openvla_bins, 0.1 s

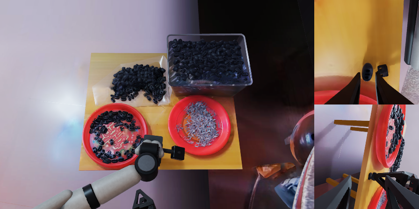R -54 308 872, -31 -55 78, -20 -76 -62, 45. L -17 186 954, 1 38 93, -12 92 -37, 20. Camera 980, -1 -36 -93

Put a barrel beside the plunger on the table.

128 128 128 128 128 128 127 128 129 128 128 128 128 56
